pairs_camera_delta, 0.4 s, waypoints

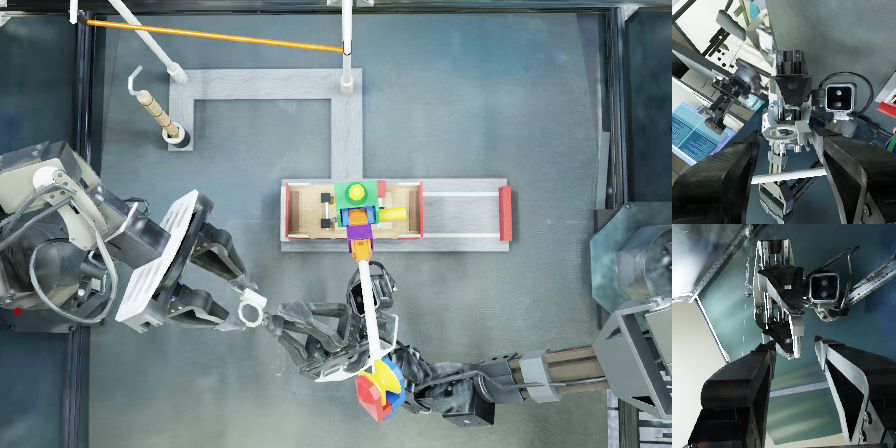R -63 101 589, -78 -51 -37, -60 45 66, 29. L -99 85 569, 61 59 53, 14 -73 66, 37. Camera 857, -2 -8 -100

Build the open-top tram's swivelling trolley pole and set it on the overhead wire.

R: position x=-14 y=-7 z=-4 rotation rx=+0.1 ry=+0.2 rz=-0.1 grip=+1 | L: rotation rx=+0.1 ry=+0.0 rz=+0.1 grip=-37
